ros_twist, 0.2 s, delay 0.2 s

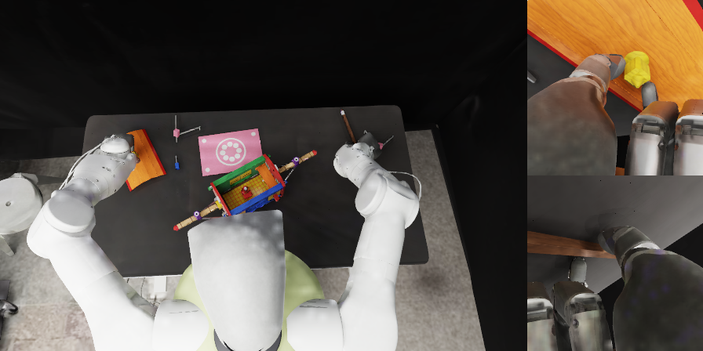R 600 -390 14, 39 10 -91, -23 97 1, 25, tips -41 -76 199, -37 -106 197, -20 -74 103, 1 -77 96, 20 -84 87. L 561 403 52, -3 9 -100, 89 45 1, 28, tips -45 74 199, -43 110 199, -20 74 102, 0 76 96, 18 82 86. Camera 58 -20 1217, 33 -2 -94, -3 -100 1

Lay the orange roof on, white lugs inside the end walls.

right_twist: {linear: {x: -0.002, y: -0.001, z: 0.000}, angular: {x: 0.00, y: 0.00, z: 0.00}}
right_gripper: {position: 0.013}
right_thumb: {thumb_x: 0.000, thumb_y: 0.000, thumb_z: 0.000}
right_index: {index_x: 0.000, index_y: 0.000, index_z: 0.000}
right_middle: {middle_x: 0.000, middle_y: 0.000, middle_z: 0.000}
right_ring: {ring_x: 0.000, ring_y: 0.000, ring_z: 0.000}
right_little: {little_x: 0.000, little_y: 0.000, little_z: 0.000}
left_twist: {linear: {x: 0.001, y: 0.002, z: -0.014}, angular: {x: 0.00, y: 0.00, z: 0.00}}
left_gripper: {position: 0.030}
left_thumb: {thumb_x: 0.000, thumb_y: 0.000, thumb_z: 0.000}
left_index: {index_x: 0.000, index_y: 0.000, index_z: 0.000}
left_middle: {middle_x: 0.000, middle_y: 0.000, middle_z: 0.000}
left_ring: {ring_x: 0.000, ring_y: 0.000, ring_z: 0.000}
left_little: {little_x: 0.000, little_y: 0.000, little_z: 0.000}
